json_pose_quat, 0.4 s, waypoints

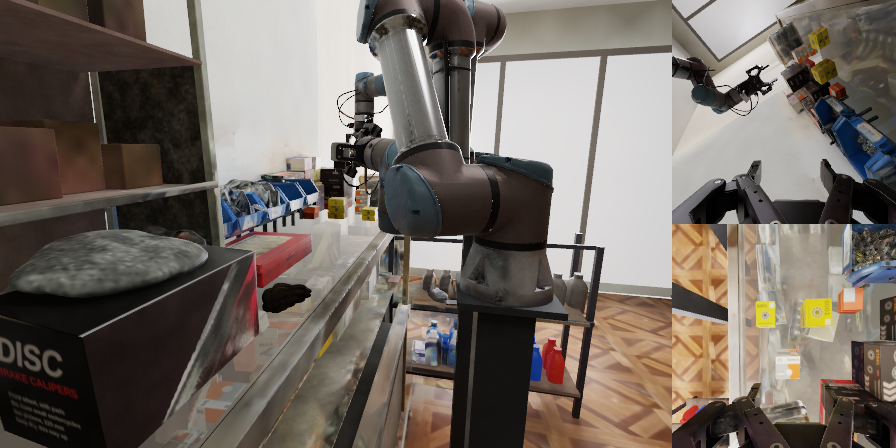R 432 -525 221, 0 -1 -100, 100 -2 0, 70. L 363 -13 264, 59 -80 8, 46 25 -85, 70. Camera 105 1018 264, 27 -94 -19, -96 -27 0
{"right": {"position": [0.432, -0.525, 0.221], "rotation": [0.003, 0.715, 0.699, -0.001], "gripper": 0.070}, "left": {"position": [0.363, -0.013, 0.264], "rotation": [0.412, -0.029, 0.676, -0.610], "gripper": 0.070}}

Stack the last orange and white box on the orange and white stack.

{"done": true}
